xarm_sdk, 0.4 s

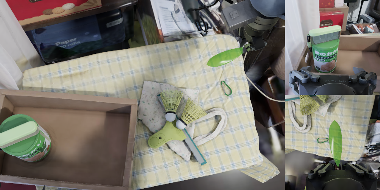R 525 -280 143, 1 -5 -100, 99 12 0, 15. L 304 328 143, 79 -22 -58, -27 -96 1, 103. Camera 172 68 1098, 29 -6 -96, -22 -98 0
right.set_servo_cartesian([525.5, -279.7, 142.9, 179.8, 2.8, 97.0])
right.set_gripper_position(123)
left.set_servo_cartesian([304.1, 328.2, 142.6, 179.2, -54.8, -14.7])
left.set_gripper_position(850)

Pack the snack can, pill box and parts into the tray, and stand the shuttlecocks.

right.set_servo_cartesian([517.4, -44.0, 144.2, 173.3, 3.1, 141.8])
right.set_gripper_position(0)
